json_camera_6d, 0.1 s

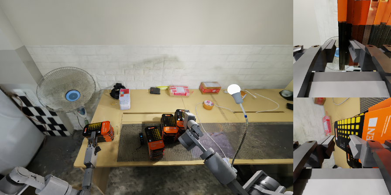R 274 135 927, 11 -6 99, -11 99 7, 33. L -362 264 883, -17 -65 74, 5 75 66, 29. Base. Camera 920, 0 -76 -65
{"right": {"position": [0.274, 0.135, 0.927], "rotation": [0.987, 0.119, -0.105, -0.112, 0.991, 0.070], "gripper": 0.033}, "left": {"position": [-0.362, 0.264, 0.883], "rotation": [0.984, -0.150, 0.097, 0.048, 0.746, 0.664], "gripper": 0.029}, "base": [0.000, 0.000, 0.000]}

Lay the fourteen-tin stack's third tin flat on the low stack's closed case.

{"right": {"position": [0.273, 0.140, 0.923], "rotation": [0.987, 0.118, -0.105, -0.112, 0.992, 0.066], "gripper": 0.034}, "left": {"position": [-0.362, 0.264, 0.883], "rotation": [0.984, -0.149, 0.097, 0.048, 0.747, 0.664], "gripper": 0.034}, "base": [0.000, 0.000, 0.000]}
